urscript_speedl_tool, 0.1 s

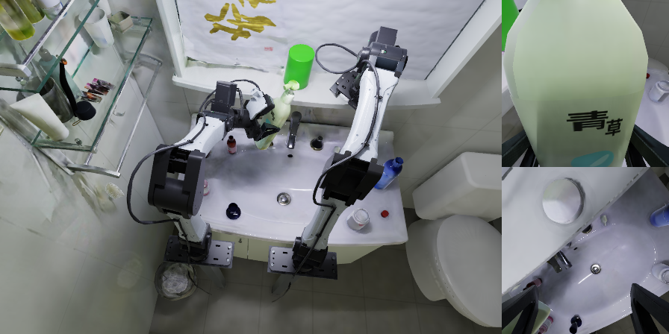R 293 616 544, 7 93 36, 73 20 -65, 83. L 77 710 553, 88 40 27, 29 1 -96, 71. Camera 1031, 1 88 48, 100 -2 0

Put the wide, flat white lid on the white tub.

speedl(in_tool([0.103, 0.006, 0.027, -0.04, 0.32, -1.06]), a=5) # right
rq_move(37) # right
speedl(in_tool([0.261, -0.111, -0.118, 0.80, 0.40, -0.84]), a=5) # left
rq_move(178) # left
